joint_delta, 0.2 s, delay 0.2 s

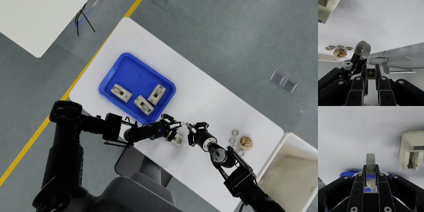R joints 70 -13 -29 71 60 -9 -10, 332 -32 118, 12 48 -87, -99 1 -13, 18. L joints -34 24 0 -95 125 2 25, 309 33 148, 58 -58 -57, 71 71 -1, 17. Camera 306 148 1003, 3 2 -100, 56 -83 0

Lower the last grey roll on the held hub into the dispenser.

R499464605637810420788482 L500500500500500500500495
